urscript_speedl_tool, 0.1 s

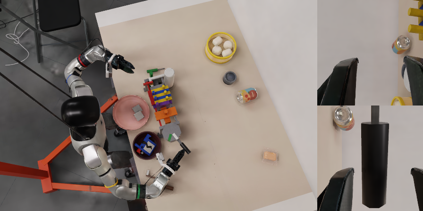R 113 1284 185, 62 -1 79, 0 -100 -2, 38. L -124 1168 542, 88 9 -47, -16 98 -11, 31. Camera 1413, 0 95 30, 100 0 0

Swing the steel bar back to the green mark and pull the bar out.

speedl(in_tool([-0.003, -0.002, 0.035, 0.00, 0.00, 0.00]), a=5) # right
rq_move(134) # right
speedl(in_tool([0.000, 0.000, 0.000, 0.00, 0.00, 0.00]), a=5) # left
rq_move(162) # left
